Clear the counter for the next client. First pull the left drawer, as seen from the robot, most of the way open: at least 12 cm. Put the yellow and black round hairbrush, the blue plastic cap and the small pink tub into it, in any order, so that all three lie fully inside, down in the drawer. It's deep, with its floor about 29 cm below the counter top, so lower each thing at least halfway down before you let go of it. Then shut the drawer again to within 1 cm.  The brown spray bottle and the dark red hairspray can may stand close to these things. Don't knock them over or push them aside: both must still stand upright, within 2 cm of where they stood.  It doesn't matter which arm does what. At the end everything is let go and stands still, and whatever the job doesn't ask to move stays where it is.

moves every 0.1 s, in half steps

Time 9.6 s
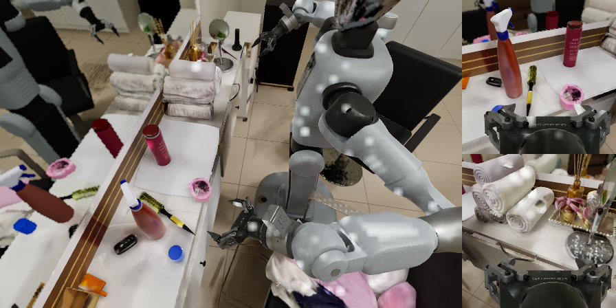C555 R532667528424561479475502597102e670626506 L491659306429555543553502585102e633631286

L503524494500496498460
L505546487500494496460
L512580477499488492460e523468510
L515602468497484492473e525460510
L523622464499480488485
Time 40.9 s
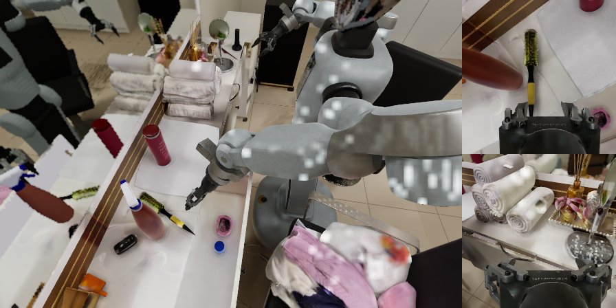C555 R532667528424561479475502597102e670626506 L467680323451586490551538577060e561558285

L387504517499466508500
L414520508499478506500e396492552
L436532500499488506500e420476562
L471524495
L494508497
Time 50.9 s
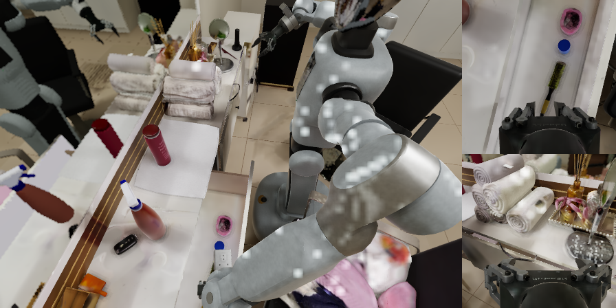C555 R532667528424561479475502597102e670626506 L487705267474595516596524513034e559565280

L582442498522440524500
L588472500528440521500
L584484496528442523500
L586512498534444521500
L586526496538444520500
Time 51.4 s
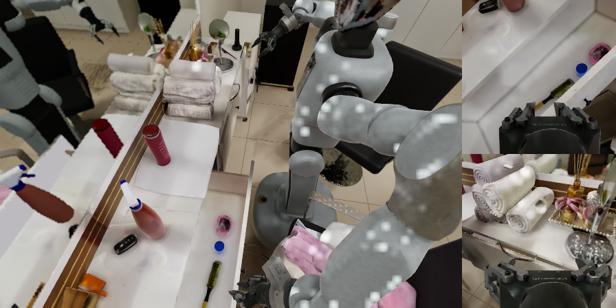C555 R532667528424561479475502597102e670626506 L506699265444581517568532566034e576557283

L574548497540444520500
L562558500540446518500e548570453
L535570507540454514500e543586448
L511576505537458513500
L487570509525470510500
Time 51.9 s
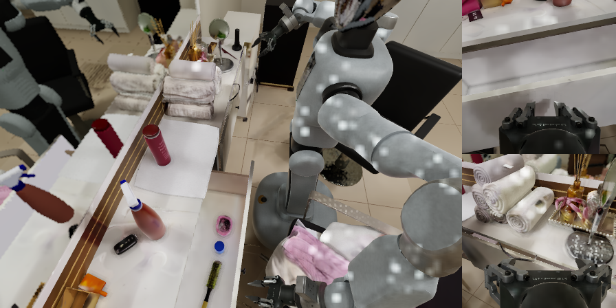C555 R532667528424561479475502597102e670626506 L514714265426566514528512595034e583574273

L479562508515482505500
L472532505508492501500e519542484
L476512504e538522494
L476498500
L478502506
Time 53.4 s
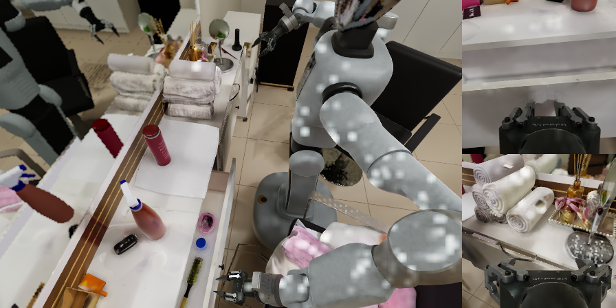C555 R532667528424561479475502597102e670626506 L487720269425565512522507597034e584589268

L441496516
L441498516
L441498516
L443496515
L451496513
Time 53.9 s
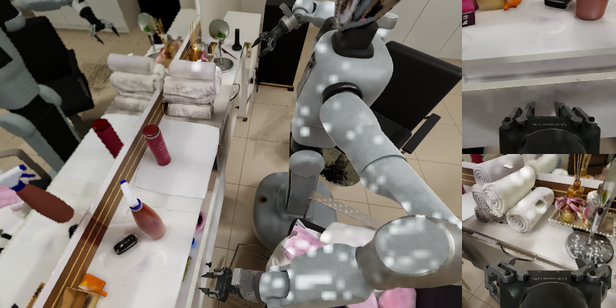C555 R532667528424561479475502597102e670626506 L475720271425565512522507597034e581593266

L459496512
L477498508
L488498505
L496500502
L496500502
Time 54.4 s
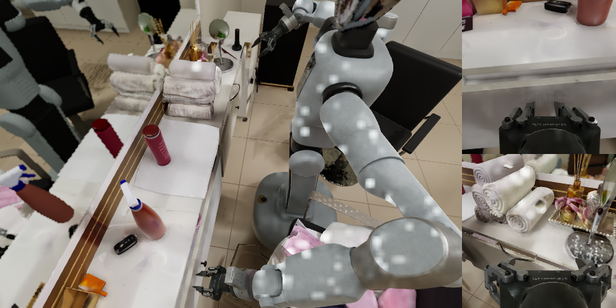C555 R532667528424561479475502597102e670626506 L471720272425564512522507597034e580594266

L496500502
L496500504
L496500504
L498500504
L498500504
hold
L516484498
L536468495
L551460487
L555462489
L536480497
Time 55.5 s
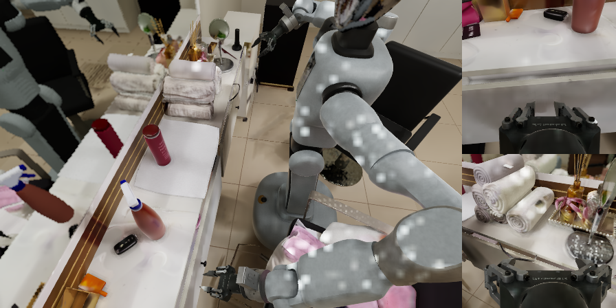C555 R532667528424561479475502597102e670626506 L479712271424564513522507597034e587588268

L516496498
L508502501
L508502497
L508502497
L506502495
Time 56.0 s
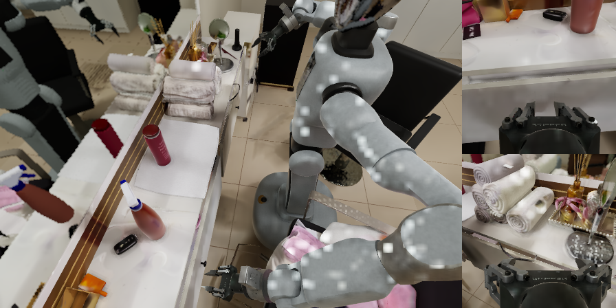C555 R532667528424561479475502597102e670626506 L480712271424564513522507597034e588587268

L504502496
L504502498
hold
hold
hold
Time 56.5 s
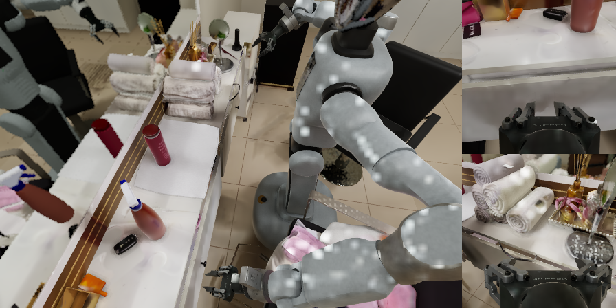C555 R532667528424561479475502597102e670626506 L480712271424564513522507597034e588587268

hold
hold
hold
hold
hold
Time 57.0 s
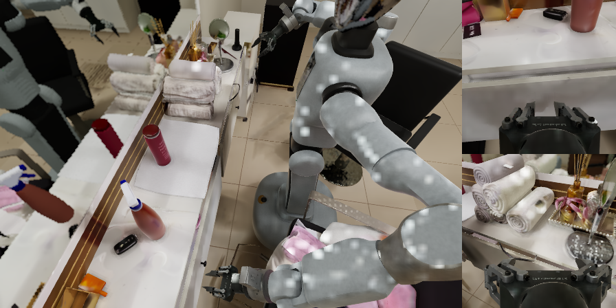C555 R532667528424561479475502597102e670626506 L480712271424564513522507597034e588587268

hold
hold
hold
hold
hold
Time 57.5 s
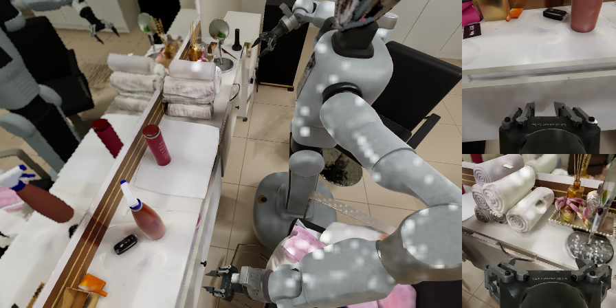C555 R532667528424561479475502597102e670626506 L480712271424564513522507597034e588587268

done
